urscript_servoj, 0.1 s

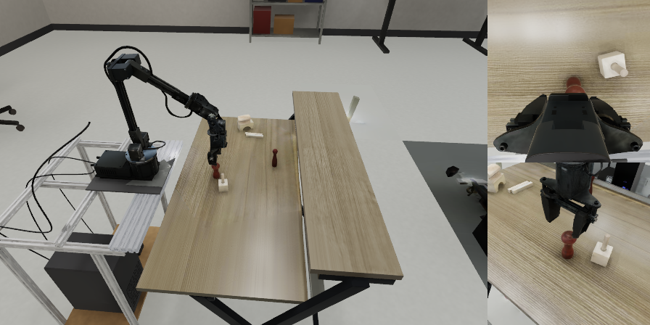R joints 3 -4 37 1 58 4, 240 11 80, -2 0 -100, -5 -100 0, 46. Camera 399 -737 671, -7 77 -63, 100 8 -1
servoj([0.0456, -0.0721, 0.6455, 0.0111, 1.0115, 0.0771])
rq_move(27)

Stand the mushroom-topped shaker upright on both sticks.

servoj([0.0243, -0.0737, 0.6620, 0.0117, 0.9945, 0.0641])
rq_move(22)
